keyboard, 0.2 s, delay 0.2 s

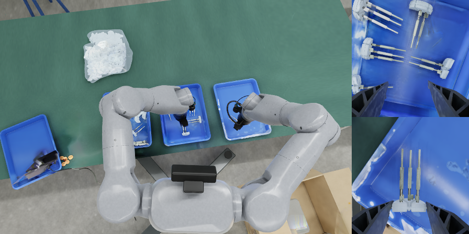R 331 1198 378, 0 100 1, 68 -1 73, 40. L 18 1194 399, 0 100 0, 39 0 -92, 52. Camera 1268, 0 94 33, 100 0 0

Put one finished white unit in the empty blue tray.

R> f11 x3 L> d28 f4 w5 e2
